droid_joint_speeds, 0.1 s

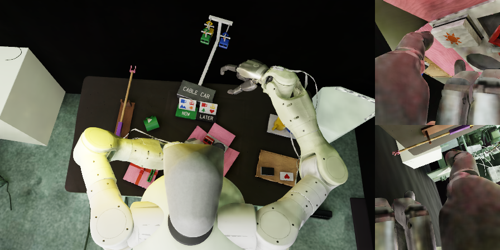R joints 74 -46 30 76 -101 22 25, 552 -127 320, -5 65 -76, -91 -34 -23, 66, tips -40 -58 204, -37 -134 204, -15 -76 100, 4 -80 92, 22 -87 79. L joints 85 -29 -38 104 -87 -18 -18, 296 -64 52, -28 -43 -86, 86 -51 -2, 45, tips -38 78 197, -36 132 197, -12 79 98, 5 80 91, 25 86 80. Camera 5 4 1310, 34 2 -94, 4 -100 -1

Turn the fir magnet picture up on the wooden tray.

[-0.81, -0.08, 0.50, 0.20, -0.22, -0.14, -0.08, 0.27, 0.000, 0.000, 0.000, 0.000, 0.000, 0.000, 0.000, 0.000, 0.000, 0.000, 0.000, 0.000, 0.000, 0.000, 0.000, 0.00, 0.00, 0.00, 0.00, 0.00, 0.00, 0.00, 0.51, 0.000, 0.000, 0.000, 0.000, 0.000, 0.000, 0.000, 0.000, 0.000, 0.000, 0.000, 0.000, 0.000, 0.000, 0.000]
